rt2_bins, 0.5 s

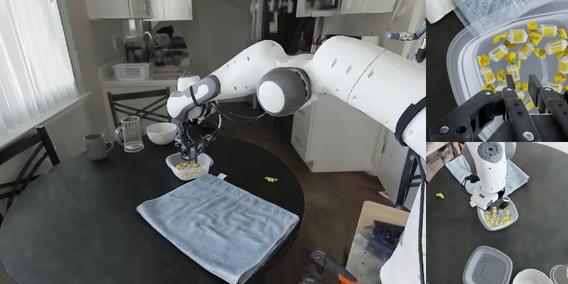R 761 -204 52, 1 -1 -100, 65 76 0, 23. Camera 125 546 562, 53 -75 -40, -82 -57 -2

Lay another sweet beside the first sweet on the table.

0 128 128 112 128 128 129 189
